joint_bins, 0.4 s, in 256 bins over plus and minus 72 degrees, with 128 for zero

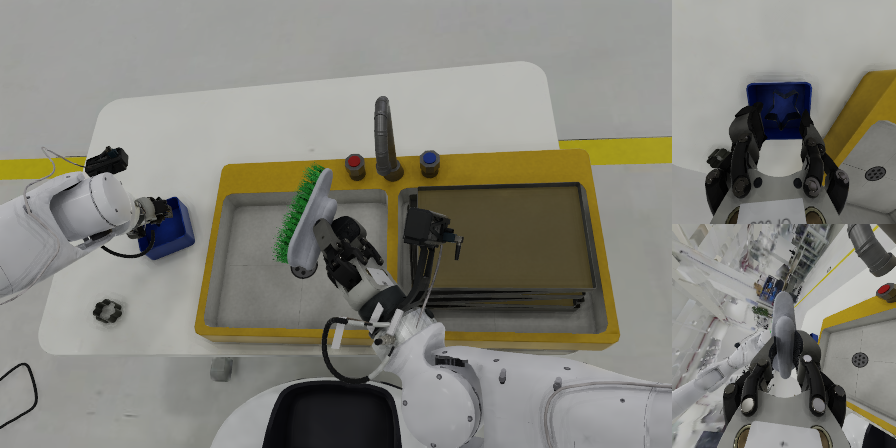R joints -35 -33 -24 -112 20 -18 -53, 404 -90 304, 82 57 5, 30 -35 -89, 23. L joints 34 -60 -1 -55 -15 39 -23, 548 296 67, 39 14 -91, 36 -93 1, 47. Camera 145 -211 867, 42 17 -89, 4 -98 -17

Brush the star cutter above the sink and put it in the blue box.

128 128 128 128 128 128 128 0 133 119 128 146 128 118 131 91
